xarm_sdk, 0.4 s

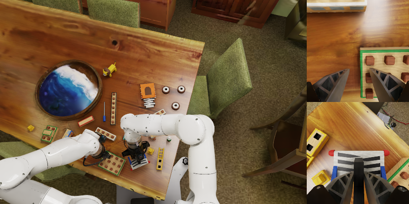R 257 46 91, -32 -2 -95, -36 93 10, 14. L 291 250 53, 2 -1 -100, -46 -89 0, 33. Camera 55 -39 1285, 41 -1 -91, -4 -100 -1
right.set_servo_cartesian([257.2, 45.6, 91.1, 174.0, -17.7, -156.7])
right.set_gripper_position(144)
left.set_servo_cartesian([291.4, 249.8, 53.2, -179.9, -0.9, -27.1])
left.set_gripper_position(346)

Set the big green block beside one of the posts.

right.set_servo_cartesian([346.1, 64.2, 128.0, 173.5, -3.4, -115.6])
right.set_gripper_position(0)
left.set_servo_cartesian([271.2, 224.2, 92.5, -179.9, -1.0, -27.0])
left.set_gripper_position(614)
